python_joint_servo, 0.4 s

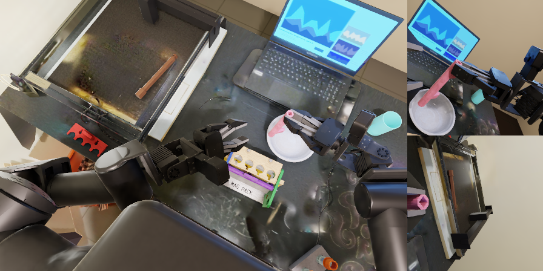R joints -28 -42 40 -90 -40 12 51, 484 -78 263, 18 95 -27, 97 -22 -10, 19. L joints 8 36 -43 -145 -28 45 -8, 373 24 289, 80 -53 -30, -58 -50 -65, 38. Camera 166 16 899, 24 13 -96, 49 -87 0
right.servo_j([-0.487, -0.734, 0.692, -1.572, -0.706, 0.208, 0.888])
right.gripper.move(0.019)
left.servo_j([0.141, 0.634, -0.746, -2.529, -0.482, 0.780, -0.146])
left.gripper.move(0.038)

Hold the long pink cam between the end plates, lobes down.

right.servo_j([-0.166, -0.471, 0.355, -1.618, -0.985, 0.280, 0.915])
right.gripper.move(0.000)
left.gripper.move(0.039)
